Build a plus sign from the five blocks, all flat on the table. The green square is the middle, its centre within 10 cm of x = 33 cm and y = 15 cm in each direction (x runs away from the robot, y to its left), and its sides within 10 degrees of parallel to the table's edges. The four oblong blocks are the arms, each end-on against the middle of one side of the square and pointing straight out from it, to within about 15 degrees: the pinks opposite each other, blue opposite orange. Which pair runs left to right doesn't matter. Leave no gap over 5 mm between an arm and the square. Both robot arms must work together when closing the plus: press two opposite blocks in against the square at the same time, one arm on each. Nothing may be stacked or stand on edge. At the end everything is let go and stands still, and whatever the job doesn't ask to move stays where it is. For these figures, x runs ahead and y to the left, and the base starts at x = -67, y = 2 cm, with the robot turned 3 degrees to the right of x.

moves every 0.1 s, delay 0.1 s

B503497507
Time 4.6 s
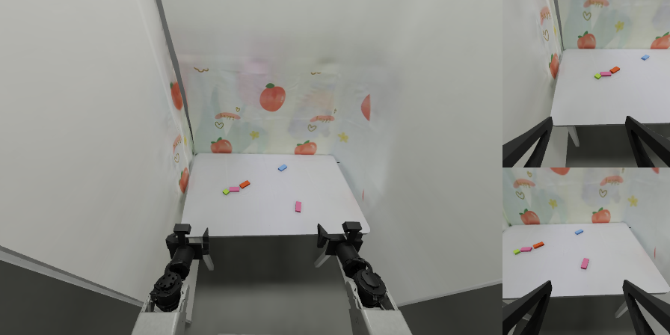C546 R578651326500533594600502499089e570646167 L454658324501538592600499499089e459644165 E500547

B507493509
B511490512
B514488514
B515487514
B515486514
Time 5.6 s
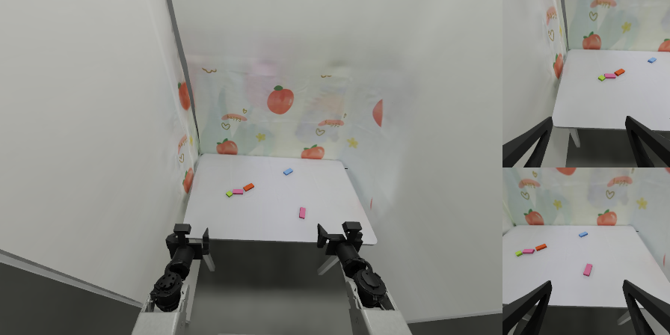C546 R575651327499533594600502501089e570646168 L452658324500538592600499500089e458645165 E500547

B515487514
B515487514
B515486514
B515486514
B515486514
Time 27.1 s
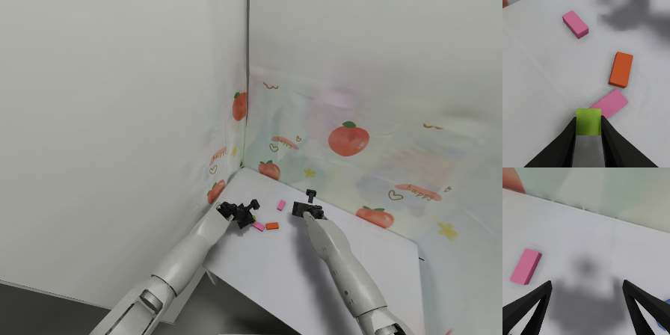C545 R578703376514576563598501478089e588649234 L509707363558577527541501409029e436643251 E500547

R517504484499494500500 L518499505500491499490
R523505482499494499500 L527498501499491498490
R523503480499491500500e544489484 L530499506499487499490
R514502485499493500500e536490489 L521500505500490499490
R527502484499494498500 L529498503500491498490
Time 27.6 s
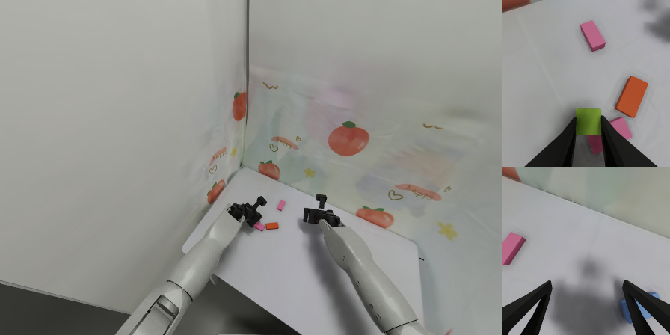C545 R587703368506576564600501490089e603646227 L518707367551577538559501419029e447646248 E500547

R530501481500492500500 L529500506500486499490
R517501485500494500500 L519501505499490500490
R522504484499495499500 L529500501499492498490
R520504483499493500500 L527501505500488499490
R521503480499491500500e537480488 L525501510500485499490
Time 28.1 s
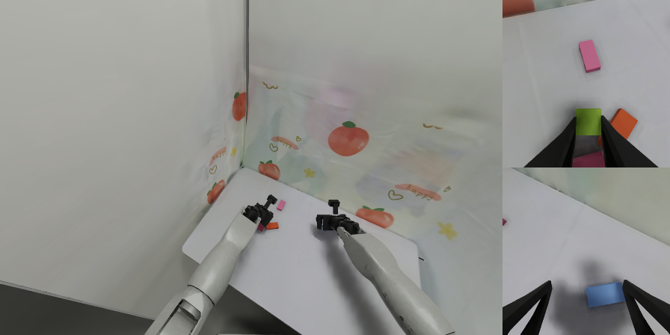C545 R600703362500576564600500501089e618640221 L528706370543576548573501432029e462648246 E500547

R528503480499493499500e538478488 L534501504499488498490
R525502484499494499500 L532504505499490498490
R517502488499496499500 L525506506499492499490
R508502492500497500500 L514505504499495499490
R499503494 L506505507500497499490e501496510
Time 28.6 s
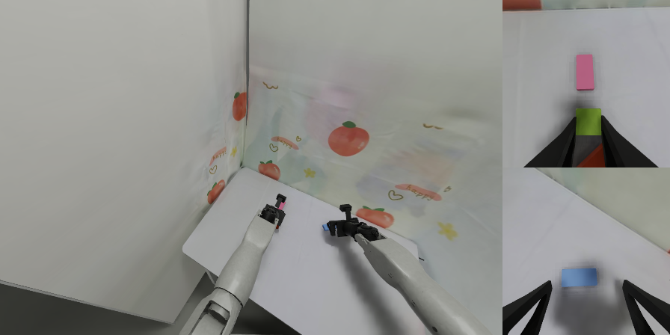C545 R611703356494577564599498511089e632633217 L541710372534577554584500446029e480646245 E500547

R498504494 L503504510501497500490e496496513
R498504495 L499505510
R497503496499499501500 L498504507
R497502497 L501504505
R497502497 L502505505
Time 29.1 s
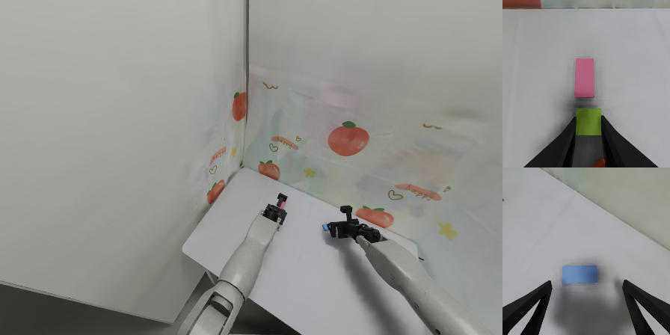C545 R611703354493576564599499512089e632632216 L543712375532577555586500449029e481645249 E500547

R496502497 L503504505e495496511
R496502497 L503501505e492497510
R498502498 L500500505
R499502498 L494501507
L495501504
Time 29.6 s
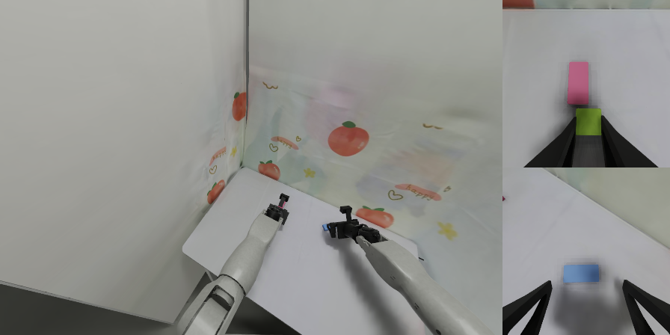C545 R611703354492577564599499513089e633632216 L545713377533577555586499449029e480644252 E500547

L497500502
L498500501
L498500501
L498500501
L498500501
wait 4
L499500503500499500490
L499501505
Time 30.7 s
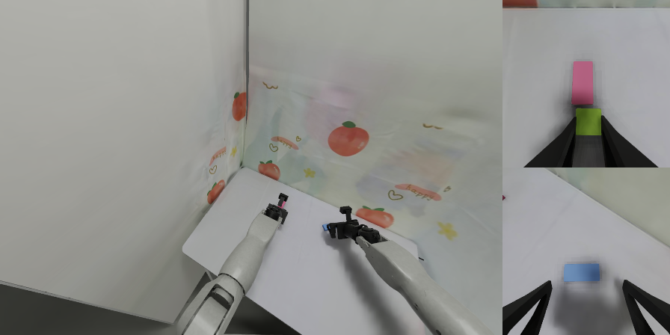C545 R610704354492577564599500513089e633632216 L544714377533577555586500449029e480643253 E500547

L499502507499498500490
L500503507
L503501505e495497509
L504500501e493499506
hold
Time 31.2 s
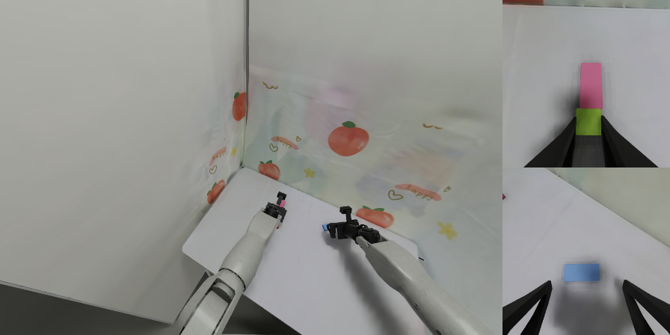C545 R610704354492577564599500513089e633632216 L544715380532577555587499451029e481642256 E500547

L496500502
L498501500
hold
hold
hold
R499502502 L500500500500500500540
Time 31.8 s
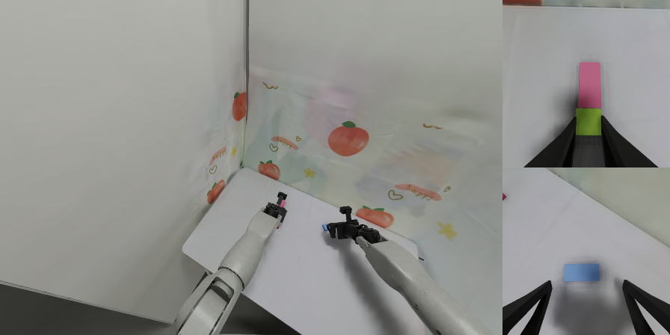C545 R610704354492577564599500513089e633632216 L544715380532577555587499451029e479642257 E500547

R499504503 L500500500500500500540
R496509505500499500500 L500500500500500500533
R495513507 L500500500500500500514
R494513511 L500496500e491500503
R492514511501499501500 L500492500e489501502
